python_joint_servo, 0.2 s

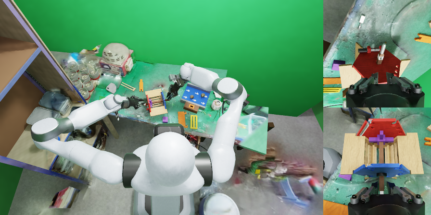R joints 43 72 -103 64 61 -6 -60, 564 -40 117, -8 39 -92, 98 21 1, 21. L joints -37 -24 89 -110 121 -20 -15, 514 131 153, 45 -53 -72, 88 41 25, 19. Camera -128 30 1247, 48 -2 -88, -2 -100 1
right.servo_j([0.746, 1.250, -1.801, 1.124, 1.069, -0.102, -1.042])
right.gripper.move(0.021)
left.servo_j([-0.647, -0.426, 1.550, -1.914, 2.119, -0.354, -0.259])
left.gripper.move(0.019)

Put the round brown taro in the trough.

right.servo_j([0.756, 1.190, -1.766, 1.144, 1.042, -0.126, -1.060])
right.gripper.move(0.059)
left.gripper.move(0.020)
